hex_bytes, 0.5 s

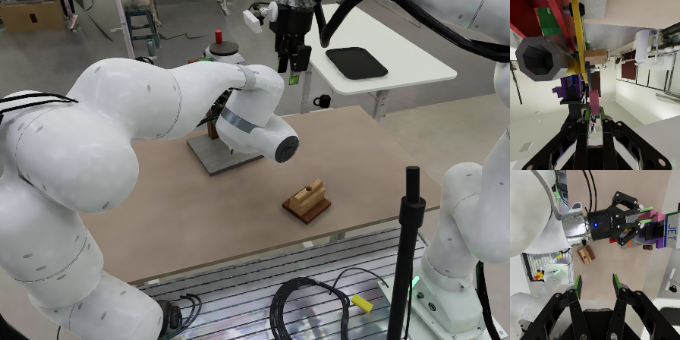R 81 428 834, -8 100 -5, -34 2 94, 67. L -95 524 921, -49 8 87, -87 -1 -49, 23. Camera 834, 0 66 75, 100 0 0

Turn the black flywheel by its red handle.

8AD9E779B75B96393352080383E6C17DA7ED7DEBBB
